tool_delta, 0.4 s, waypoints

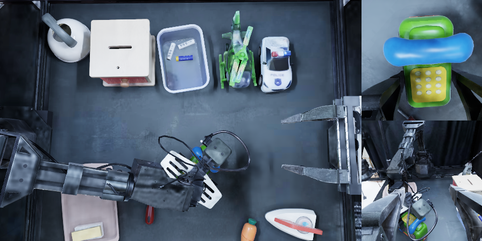R 158 435 8, -100 0 2, 2 1 100, 64. L 8 705 -63, 11 99 9, 74 -2 -67, 64. Camera 749, -4 99 11, 100 4 0

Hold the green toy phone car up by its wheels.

R500500500 L500500503501499500500
